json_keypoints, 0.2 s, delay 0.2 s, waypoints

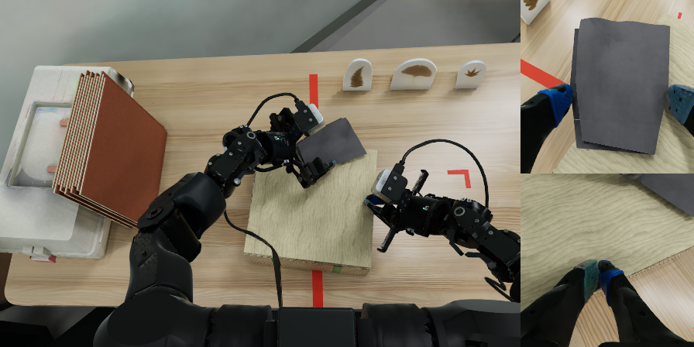R 277 -107 96, 41 65 -64, 85 -52 1, 0. L 392 -23 98, 31 -69 -65, -89 -45 5, 83. Camera 1 5 928, 37 10 -92, 2 -99 -11
{"right": {"points": [227.8, -184.8, 172.7, 268.0, -101.3, 95.8, 285.1, -111.8, 96.0]}, "left": {"points": [354.7, 60.1, 176.1, 346.0, -46.1, 100.5, 438.1, 0.4, 95.1]}}

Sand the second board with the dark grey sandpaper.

{"right": {"points": [223.8, -184.9, 168.0, 261.9, -103.6, 87.8, 279.0, -114.0, 87.9]}, "left": {"points": [362.1, 142.1, 173.3, 369.8, 41.5, 99.6, 431.8, 73.1, 95.9]}}
